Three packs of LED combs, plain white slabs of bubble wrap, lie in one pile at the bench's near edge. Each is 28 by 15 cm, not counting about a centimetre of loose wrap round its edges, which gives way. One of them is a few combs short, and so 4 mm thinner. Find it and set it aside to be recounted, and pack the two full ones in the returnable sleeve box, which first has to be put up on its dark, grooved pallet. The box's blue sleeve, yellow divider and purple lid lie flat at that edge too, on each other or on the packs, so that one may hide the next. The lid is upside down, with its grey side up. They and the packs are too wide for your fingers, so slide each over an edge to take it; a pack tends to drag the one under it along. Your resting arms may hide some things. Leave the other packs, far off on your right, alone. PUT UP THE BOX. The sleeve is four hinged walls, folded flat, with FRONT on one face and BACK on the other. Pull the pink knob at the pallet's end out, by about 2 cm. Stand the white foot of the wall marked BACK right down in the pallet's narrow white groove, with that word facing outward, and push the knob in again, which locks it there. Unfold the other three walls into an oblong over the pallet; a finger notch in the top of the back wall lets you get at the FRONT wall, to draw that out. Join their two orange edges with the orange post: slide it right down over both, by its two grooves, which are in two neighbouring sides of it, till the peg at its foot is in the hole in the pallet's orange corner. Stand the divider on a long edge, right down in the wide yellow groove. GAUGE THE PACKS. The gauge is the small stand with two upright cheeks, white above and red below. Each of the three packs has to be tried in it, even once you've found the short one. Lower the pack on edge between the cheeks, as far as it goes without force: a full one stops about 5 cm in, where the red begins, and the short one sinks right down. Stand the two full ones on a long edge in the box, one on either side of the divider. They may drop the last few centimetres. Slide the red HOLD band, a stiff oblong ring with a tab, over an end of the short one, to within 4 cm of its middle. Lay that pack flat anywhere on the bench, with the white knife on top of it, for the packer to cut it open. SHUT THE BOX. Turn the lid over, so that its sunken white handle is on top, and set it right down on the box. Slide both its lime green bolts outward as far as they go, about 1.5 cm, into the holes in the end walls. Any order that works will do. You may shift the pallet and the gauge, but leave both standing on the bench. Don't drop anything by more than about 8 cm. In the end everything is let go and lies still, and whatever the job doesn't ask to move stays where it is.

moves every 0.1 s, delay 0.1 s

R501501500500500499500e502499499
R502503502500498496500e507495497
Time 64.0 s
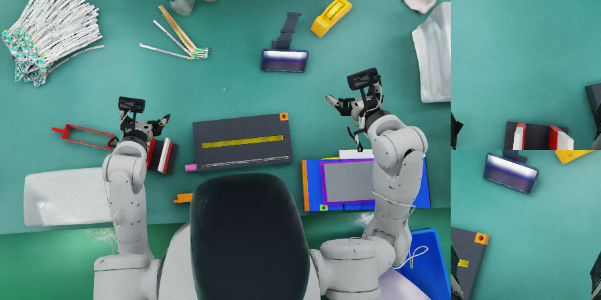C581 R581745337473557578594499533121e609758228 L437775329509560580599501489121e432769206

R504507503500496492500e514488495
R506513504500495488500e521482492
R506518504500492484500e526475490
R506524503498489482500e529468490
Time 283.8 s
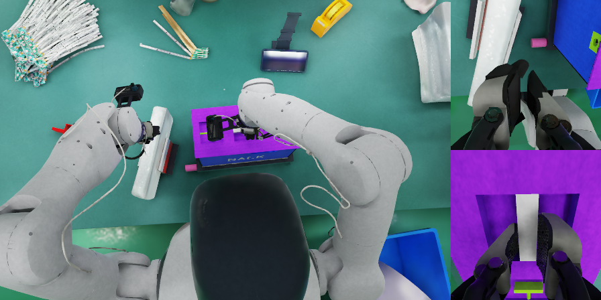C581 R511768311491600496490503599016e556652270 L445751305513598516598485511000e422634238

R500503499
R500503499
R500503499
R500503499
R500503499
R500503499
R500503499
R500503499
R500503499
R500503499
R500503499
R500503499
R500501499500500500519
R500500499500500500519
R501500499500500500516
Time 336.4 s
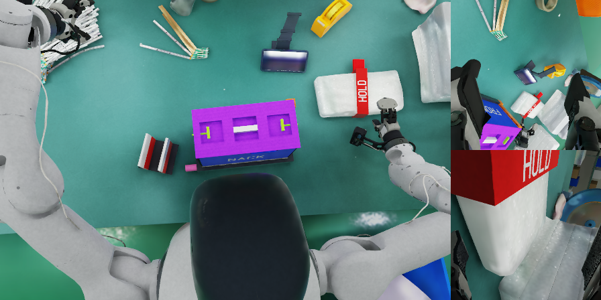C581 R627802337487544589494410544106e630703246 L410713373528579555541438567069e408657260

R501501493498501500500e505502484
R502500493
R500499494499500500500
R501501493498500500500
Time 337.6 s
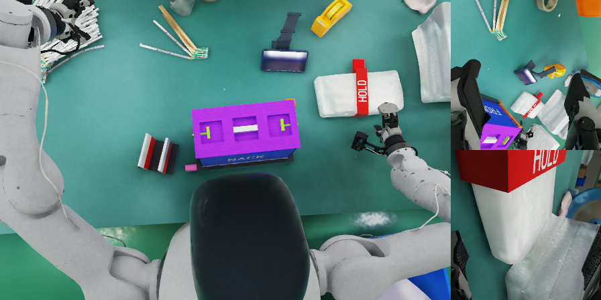C581 R627802333488547588494412546106e632702240 L410713373528579555541438567069e408657260

hold
hold
hold
R495494496493499500500
R493493494492499500500
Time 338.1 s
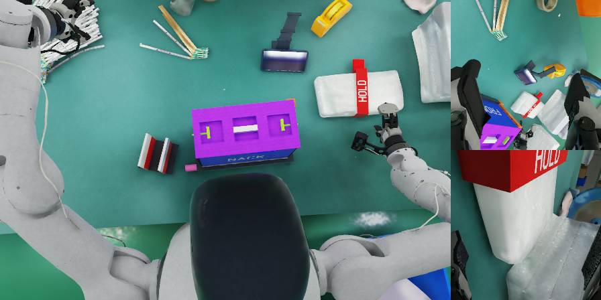C581 R627803332488552585492414551106e632700241 L410713373528579555541438567069e408657260

R489482495490499500500
R478492491486497500487
R469498493487494500487
R471506492489494500492
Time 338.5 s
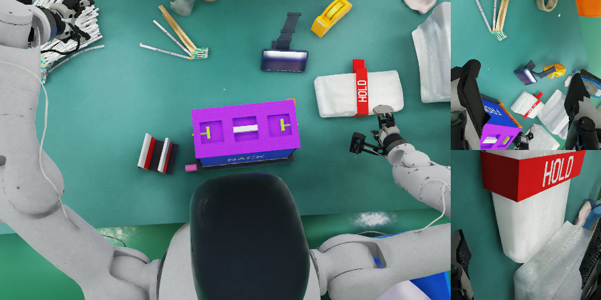C581 R619800328485565574491424565095e630690242 L410713373528579555541438567069e408657260

R471505489489494501489
R468505486487494501490
R471503488489494501493
R473501486490494501489
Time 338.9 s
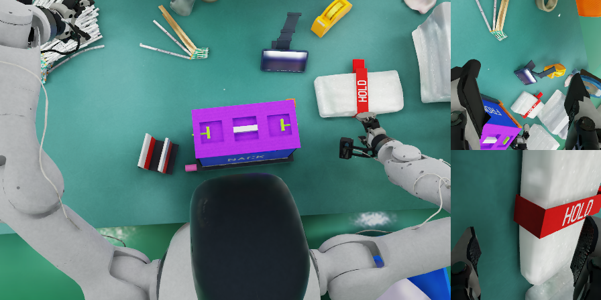C581 R608803322479577561486436576084e627684246 L410713373528579555541438567069e408657260

R471502481488494502490
R471502480489495502494
R473502480490495501489
R472502477489495501490
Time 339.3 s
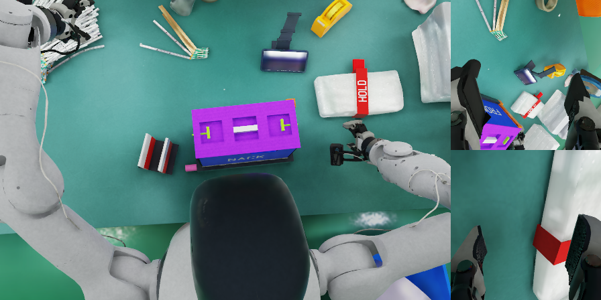C581 R598804313474585546481449584071e624680249 L410713373528579555541438567069e408657260

R471502477488496501493
R481501485493497500500
R481502484494497500490
R477504478491497500491
